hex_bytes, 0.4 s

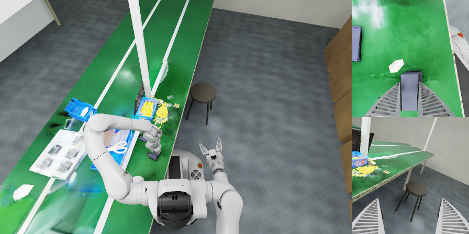R 227 1144 544, -7 34 94, 94 -29 17, 118. L -150 1292 533, -2 100 5, 91 4 -40, 32. Camera 1334, 0 84 55, 100 0 0

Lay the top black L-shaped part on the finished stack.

8008008008008008000347FB80480F800800800C35
